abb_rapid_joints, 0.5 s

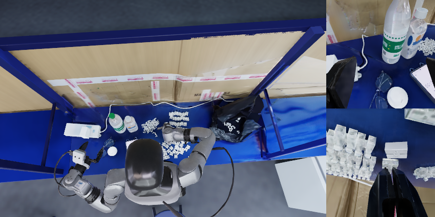R joints -66 -45 90 -12 -73 -2 61, 298 -81 24, 59 1 -81, -15 98 -10, 4. L joints 17 20 75 -39 -21 46 -80, 163 281 181, 89 -36 -29, -37 -93 4, 80. Camera -34 -40 1026, 40 -2 -91, -7 -100 0
T_ROB_R: MoveAbsJ [-66.0,-44.7,89.6,-12.5,-72.7,-2.0,60.6], vmax, fine, tool0;
T_ROB_R: g_MoveTo 3.9;
T_ROB_L: MoveAbsJ [17.5,19.9,74.5,-39.5,-21.2,46.4,-79.9], vmax, fine, tool0;
T_ROB_L: g_MoveTo 79.8;

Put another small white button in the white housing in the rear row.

T_ROB_R: MoveAbsJ [-65.9,-46.0,89.7,-12.7,-73.3,-2.3,60.0], vmax, fine, tool0;
T_ROB_R: g_MoveTo 18.9;
